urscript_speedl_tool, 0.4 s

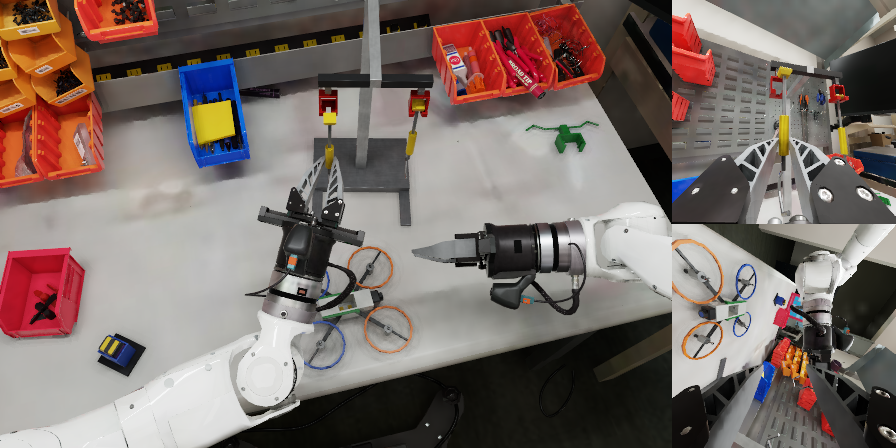R 126 716 344, -98 20 5, -21 -92 -34, 49. L -10 627 430, 27 -38 89, 96 2 -28, 11. Camera 916, 0 88 47, 100 0 0

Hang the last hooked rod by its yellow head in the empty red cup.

speedl(in_tool([0.003, 0.001, 0.003, -0.05, -0.05, 0.06]), a=5) # right
rq_move(94) # right
speedl(in_tool([-0.003, 0.001, -0.001, 0.00, -0.01, -0.01]), a=5) # left
rq_move(255) # left
